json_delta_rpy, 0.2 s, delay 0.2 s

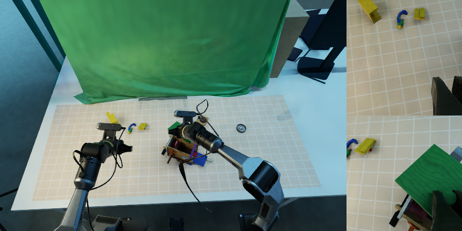R 375 5 172, 50 23 -83, 8 -97 -21, 14. L 277 258 252, 54 -8 -84, -14 -99 0, 16. Camera -112 33 1027, 56 0 -83, -2 -100 -2

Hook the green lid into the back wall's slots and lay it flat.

{"right": {"position": {"x": -17.1, "y": 6.6, "z": -3.9}, "rotation": {"roll": 0.6, "pitch": 0.6, "yaw": 2.1}, "grip": 0.00}}
